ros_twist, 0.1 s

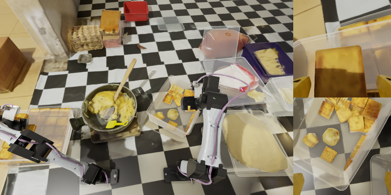R 282 -280 305, 47 -1 -88, 0 -100 2, 94. L 293 698 153, 67 15 -73, -7 -96 -26, 74. Camera -108 -17 967, 55 -3 -83, -3 -100 1

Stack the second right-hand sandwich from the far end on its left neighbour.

right_twist: {linear: {x: 0.000, y: 0.000, z: 0.000}, angular: {x: 0.00, y: 0.00, z: 0.00}}
right_gripper: {position: 0.094}
left_twist: {linear: {x: -0.096, y: -0.108, z: 0.013}, angular: {x: -0.21, y: 0.23, z: 0.17}}
left_gripper: {position: 0.074}
